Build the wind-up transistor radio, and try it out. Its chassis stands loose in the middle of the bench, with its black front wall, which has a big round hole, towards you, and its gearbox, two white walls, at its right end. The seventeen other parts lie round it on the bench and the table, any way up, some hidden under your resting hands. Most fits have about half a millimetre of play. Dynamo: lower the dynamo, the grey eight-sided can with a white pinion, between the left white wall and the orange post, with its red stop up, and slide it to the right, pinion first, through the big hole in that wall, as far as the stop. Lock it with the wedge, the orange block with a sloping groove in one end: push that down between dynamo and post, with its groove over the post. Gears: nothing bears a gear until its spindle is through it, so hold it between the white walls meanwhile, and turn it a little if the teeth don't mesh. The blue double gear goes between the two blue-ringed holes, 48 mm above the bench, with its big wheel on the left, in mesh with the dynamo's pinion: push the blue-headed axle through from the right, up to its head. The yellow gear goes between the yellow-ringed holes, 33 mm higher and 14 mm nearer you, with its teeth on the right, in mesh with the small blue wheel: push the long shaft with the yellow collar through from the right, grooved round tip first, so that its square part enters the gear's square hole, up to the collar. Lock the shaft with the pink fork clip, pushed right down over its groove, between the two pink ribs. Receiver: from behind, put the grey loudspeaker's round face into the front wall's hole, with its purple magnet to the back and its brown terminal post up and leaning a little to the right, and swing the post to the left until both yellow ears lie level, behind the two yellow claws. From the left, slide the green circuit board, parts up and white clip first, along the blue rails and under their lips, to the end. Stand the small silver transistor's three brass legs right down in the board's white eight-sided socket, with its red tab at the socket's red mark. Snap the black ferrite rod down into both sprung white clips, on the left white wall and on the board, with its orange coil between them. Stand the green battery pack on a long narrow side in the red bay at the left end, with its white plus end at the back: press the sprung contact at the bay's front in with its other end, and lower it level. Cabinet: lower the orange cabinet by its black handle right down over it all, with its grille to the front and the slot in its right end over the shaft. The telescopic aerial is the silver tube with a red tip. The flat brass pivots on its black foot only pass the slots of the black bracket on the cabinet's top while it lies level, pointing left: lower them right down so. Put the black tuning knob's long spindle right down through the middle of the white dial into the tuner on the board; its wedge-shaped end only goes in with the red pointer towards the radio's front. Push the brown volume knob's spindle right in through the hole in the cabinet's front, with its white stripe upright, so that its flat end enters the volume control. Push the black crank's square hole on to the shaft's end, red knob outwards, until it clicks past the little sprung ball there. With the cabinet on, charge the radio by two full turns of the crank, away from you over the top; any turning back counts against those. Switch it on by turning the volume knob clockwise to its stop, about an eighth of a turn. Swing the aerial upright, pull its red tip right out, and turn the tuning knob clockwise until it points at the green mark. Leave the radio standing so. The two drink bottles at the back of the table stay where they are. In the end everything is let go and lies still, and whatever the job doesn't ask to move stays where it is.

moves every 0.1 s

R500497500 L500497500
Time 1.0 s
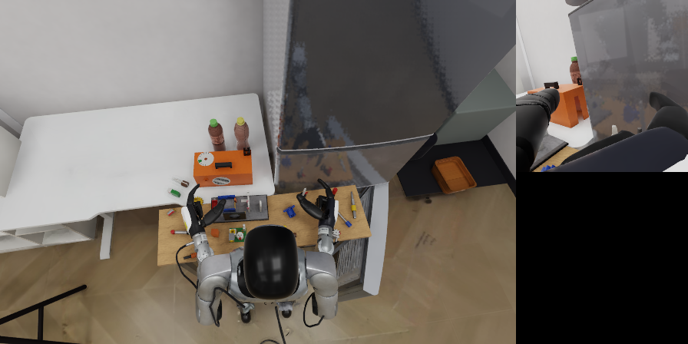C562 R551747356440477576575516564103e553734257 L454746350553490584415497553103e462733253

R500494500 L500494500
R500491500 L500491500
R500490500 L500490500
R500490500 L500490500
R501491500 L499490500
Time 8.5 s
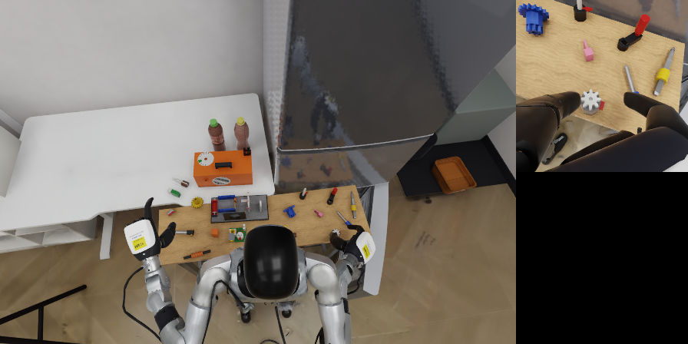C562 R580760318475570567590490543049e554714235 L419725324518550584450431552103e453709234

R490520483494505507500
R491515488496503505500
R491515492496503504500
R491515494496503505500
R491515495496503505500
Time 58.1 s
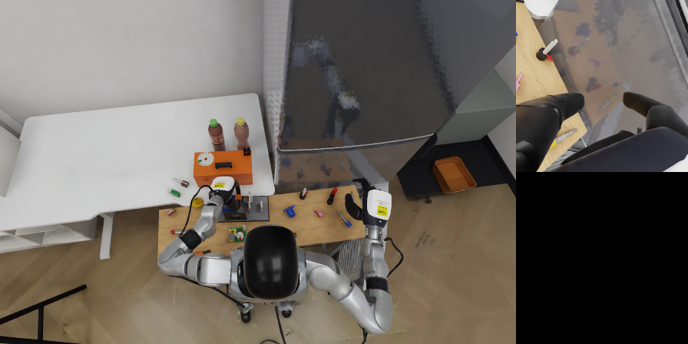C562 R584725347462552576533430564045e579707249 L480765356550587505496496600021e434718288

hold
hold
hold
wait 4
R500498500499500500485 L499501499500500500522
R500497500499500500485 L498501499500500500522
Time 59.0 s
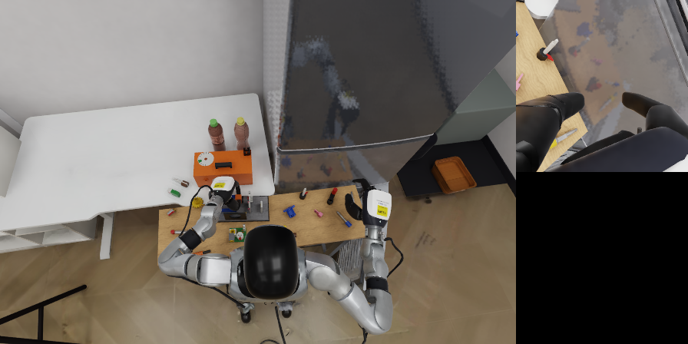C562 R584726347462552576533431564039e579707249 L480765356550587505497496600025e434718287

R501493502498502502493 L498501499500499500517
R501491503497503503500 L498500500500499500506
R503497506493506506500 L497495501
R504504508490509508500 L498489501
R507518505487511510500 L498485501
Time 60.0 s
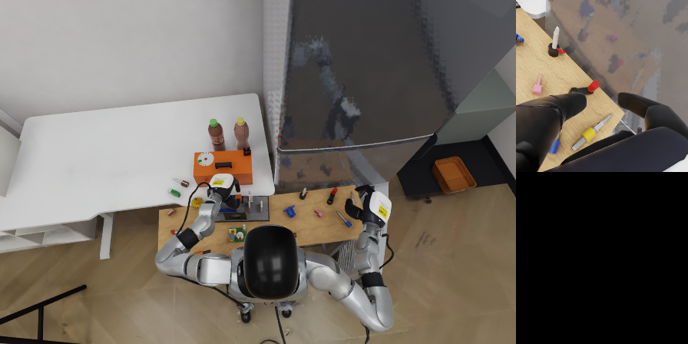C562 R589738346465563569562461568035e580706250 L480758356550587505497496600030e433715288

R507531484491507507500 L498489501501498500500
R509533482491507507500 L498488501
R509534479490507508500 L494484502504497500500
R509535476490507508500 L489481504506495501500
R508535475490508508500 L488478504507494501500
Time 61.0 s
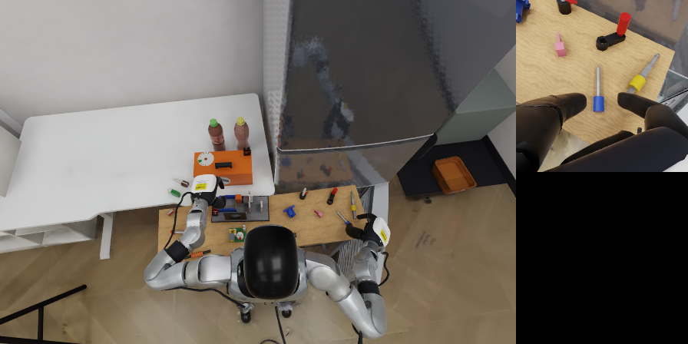C562 R595763330463571560581493558034e576709246 L464747353545585527480480596030e429710274

R501525491494505506500 L463471497515492501500
R501518493495504504500 L476475501512495501500
R500511495496502502500 L475476498511495501500
R499506496 L472479492511494500500
R499504498 L464480486512493500500
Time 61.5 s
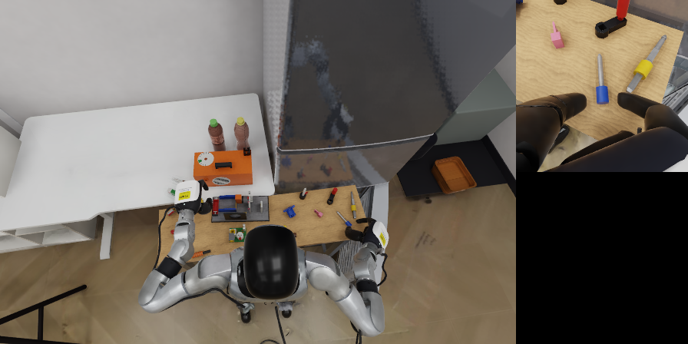C562 R595768328463572559584499554034e576711247 L452742349541580543470467590030e430706260

R498502499 L475480494510496500500
R499502499 L474480493510495501500
R499502499 L471484487509494500500
L463485480510492500500
L473486488508495501500
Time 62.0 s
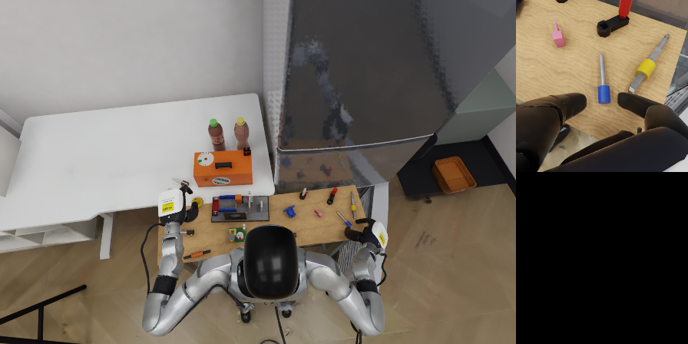C562 R595768328463573558584500555034e576711247 L440735342536574557463455581030e436705246

L474486486508494501500
L472488481508493500500
L465488475510491499500
L473490481507494500500
L475489480508494500500
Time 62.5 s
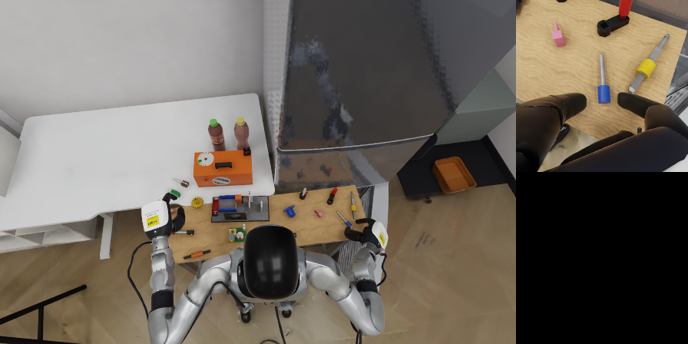C562 R595768328463573558584499555034e576711247 L429731335530566569456445571030e443704238

L474489477508493500500
L472490474509492499500
L477492479507493499500
L482493482507494500500
L484495483506493500500
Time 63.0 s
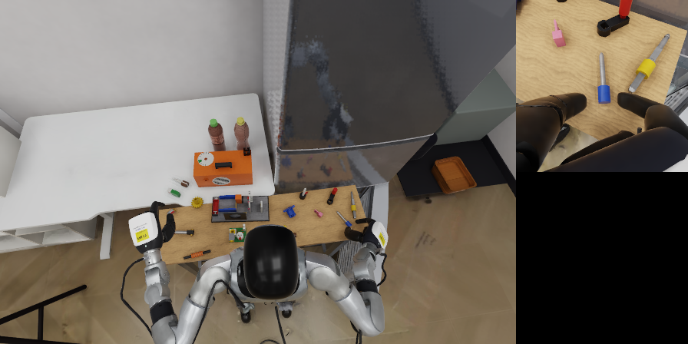C562 R595768328463573558584499555034e576711247 L421727327523557579452436560030e448704235

L485496483505493500500
L487497485504494499500
L489498487504495499500
L491499490502496499500
L495499495501498499500
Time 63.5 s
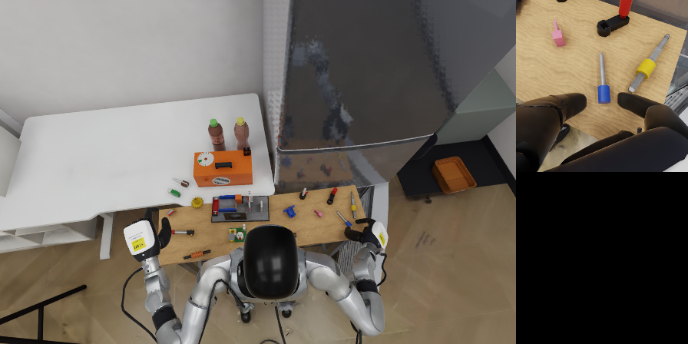C562 R595768328463573558584499555034e576711247 L419726323518551584449432553030e451705233

L499498500501500500500
L499498501
L499499501501500500500
hold
L498500498
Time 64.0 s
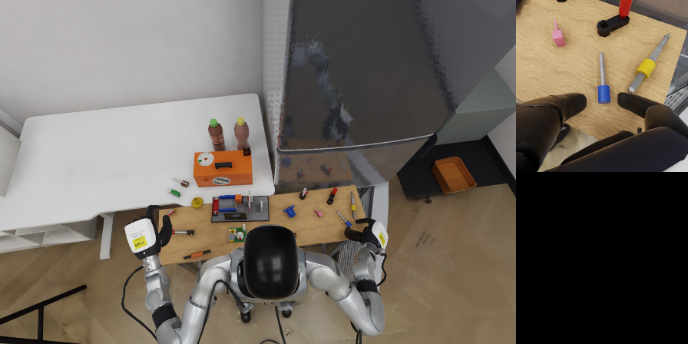C562 R595768328463573558584499555034e576711247 L420725325519550585452429552030e451706234

L497501497
L496501497
L496501497
L497501497
L497501497
L497500498
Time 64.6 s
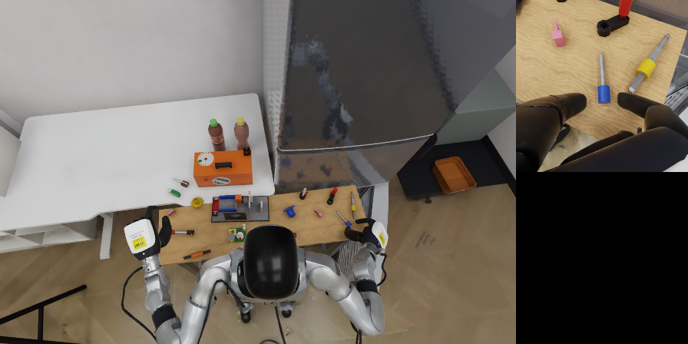C562 R595768328463573558584499555034e576711247 L419725324518550584451430552030e451706234

hold
hold
hold
hold
R499506502
R498511504
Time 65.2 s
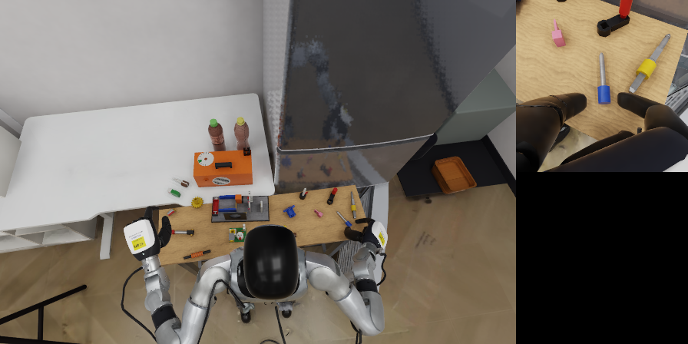C562 R594769328463573558584500555034e576712248 L419725324518550585450431552030e451705234

R498513504500500499500
R498512502
R498511501
R498509502
R498507502
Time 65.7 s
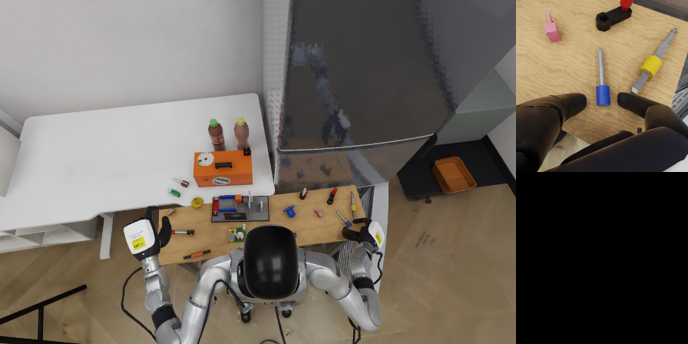C562 R594774330463573557583499555034e575715250 L419725324518550585450431552030e451705234

R498507501
R498508501
R499506501
R499503501
hold
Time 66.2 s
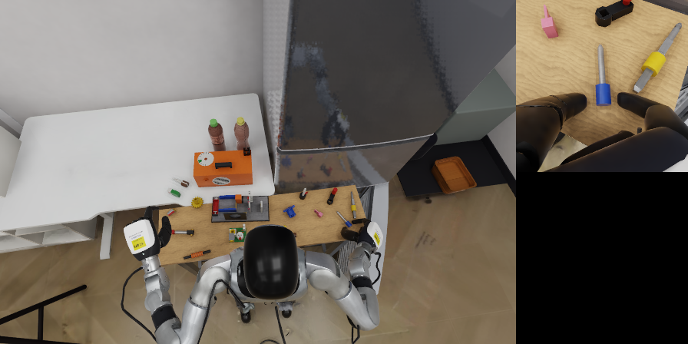C562 R594776330463573557584499555034e575716251 L419725324518550585450431552030e451705234

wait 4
R499501501
hold
hold
R500501499
R500502499
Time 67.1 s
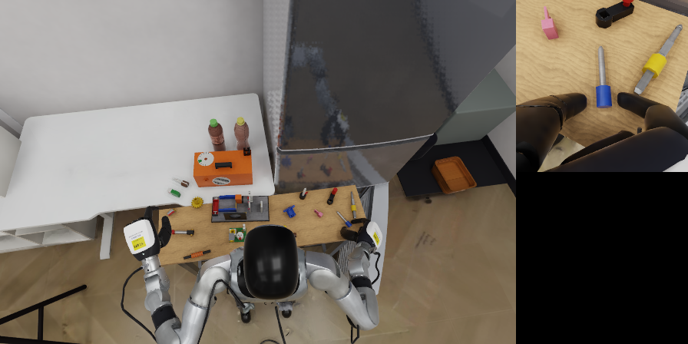C562 R593776330463573558583499555034e575716251 L419725324518550585450431552030e451705234

R500502499
R500503499
R500500500
hold
hold
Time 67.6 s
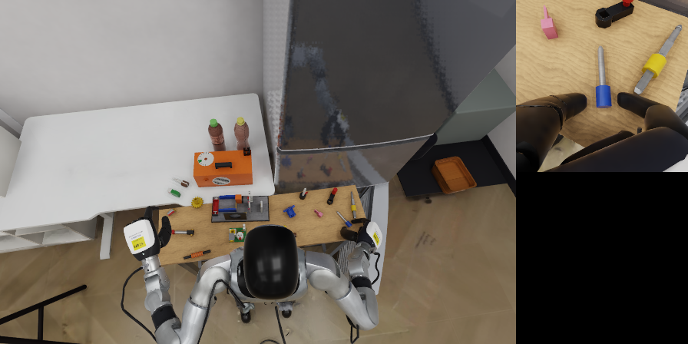C562 R593777330463573558583498555034e575717251 L419725324518550585450431552030e451705234

hold
R500501499499500500492
R500502499499501500492
hold
hold
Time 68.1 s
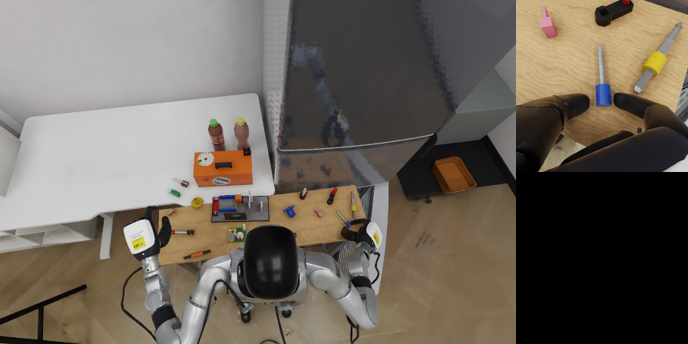C562 R593777330464573557584499555026e575717251 L419725324518550585450431552030e451705234

hold
hold
R499501500500500500476
R499501500500500500476
R500500500500500500490
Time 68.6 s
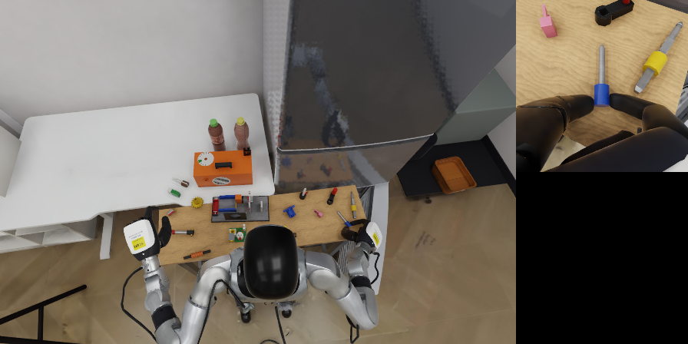C562 R593777330464573558584499554015e575717251 L419725324518550585450431552031e451705234

R500500500500500500490
R500500500500500500490
hold
R500495499
R500490499
R501485499
R504482501
R502483502503498500490
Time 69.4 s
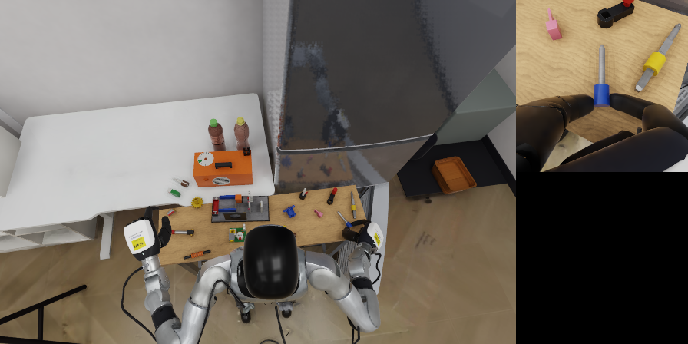C562 R593774329464574557584500554015e575715249 L419725324518550585450431552031e451705234

R501485502503497500490
R498488501504494500490
R495490499505492500490
R492492498505490500490
R491493497505488500490
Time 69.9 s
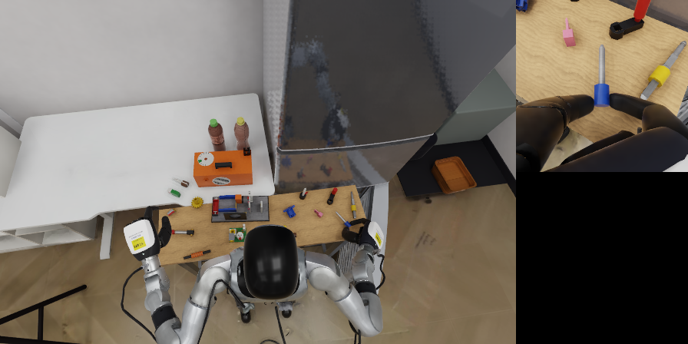C562 R591771328457571556578498562015e575712247 L419725324518550585450431552031e451705234

R490496496502487500490
R490497496501487500490
R492498497501489499490
R495499498500491499490
R497503498499492499490
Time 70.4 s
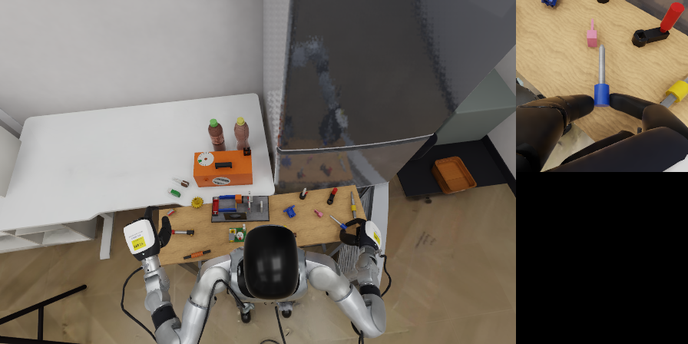C562 R587771326448571549567498574015e576710247 L419725324518550585450431552031e451705234

R497505498498492500490
R497506497498493500490
R497502499499495500490
R497499501500497500490
R498498502
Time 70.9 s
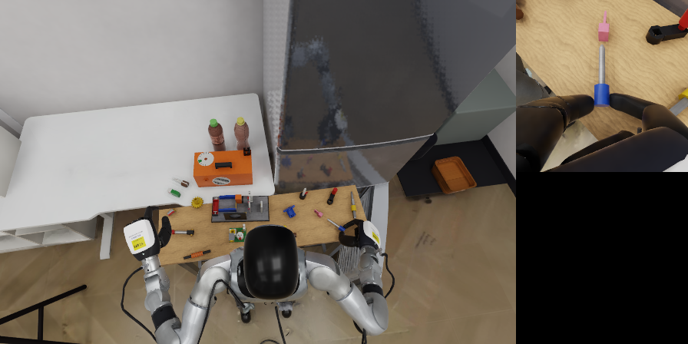C562 R586773325445572542561500579015e577709248 L419725324518550585450431552031e451705234

R499498502
R499497502
R500497502
R500497502
R501498501
R501498501
R501498501
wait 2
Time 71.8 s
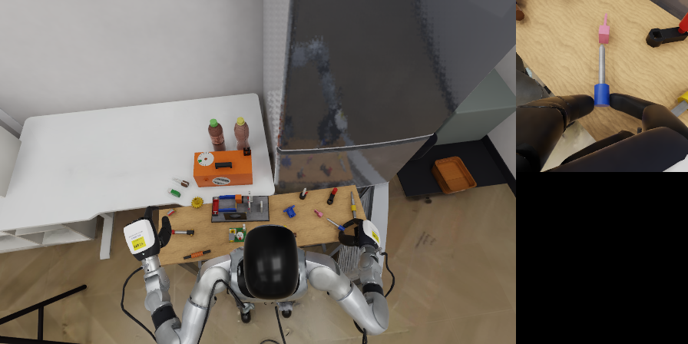C562 R586773325445572542560499580015e577709248 L419725324518550585450431552031e451705234

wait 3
R500504500
R500507501499501500490
R500509500
R499511498
R501512497499502499490
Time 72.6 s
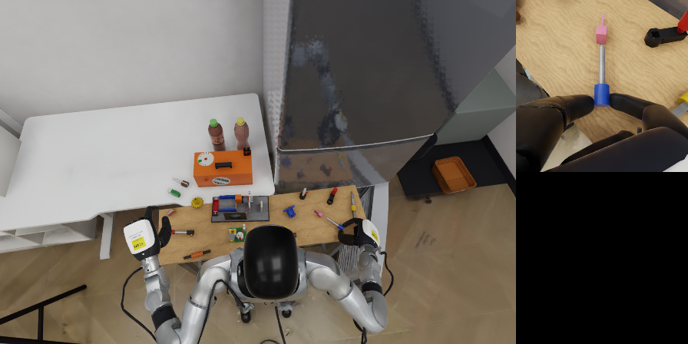C562 R586774326445572543561499579016e577710249 L419725324518550585450431552031e451705234

R501511497
R500510497
R500507498
R499505498
R499504499
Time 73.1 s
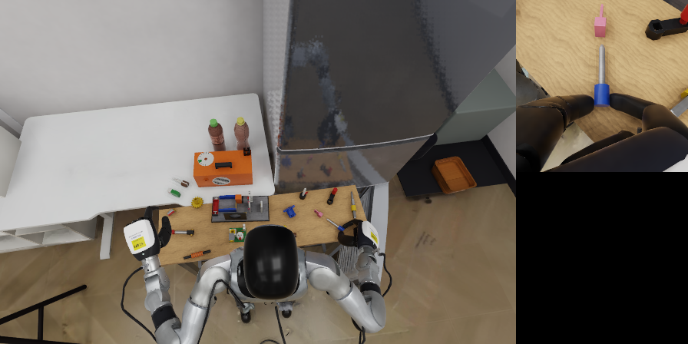C562 R586776326446573543562499579016e577712249 L419725324518550585450431552031e451705234

R499503499
R499503499
R499503498
R499502499
hold
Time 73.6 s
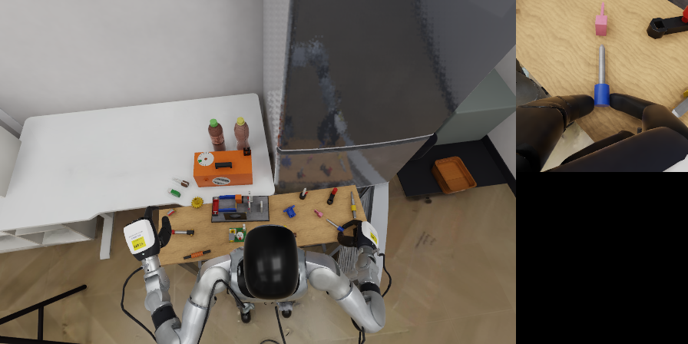C562 R586777325446573543562499579016e577712249 L419725324518550585450431552031e451705234

hold
hold
R501499500500500500534
R502497499500500500534
R501497499500500500521
R500498499500500500506
